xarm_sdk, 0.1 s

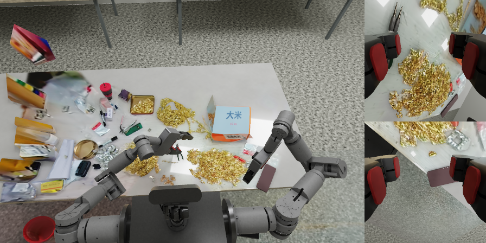R 300 -444 149, -1 -2 -100, 65 -76 1, 106. L 555 -60 67, 34 -52 -79, 42 -66 62, 106. Camera -147 -10 1380, 56 -3 -83, -6 -100 0
right.set_servo_cartesian([299.9, -443.8, 149.4, 179.5, 1.2, 40.6])
right.set_gripper_position(850)
left.set_servo_cartesian([555.4, -60.0, 67.1, 141.8, -0.6, 32.9])
left.set_gripper_position(850)

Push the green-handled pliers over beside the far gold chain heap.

left.set_servo_cartesian([560.1, -60.4, 64.5, 141.7, -0.6, 33.3])
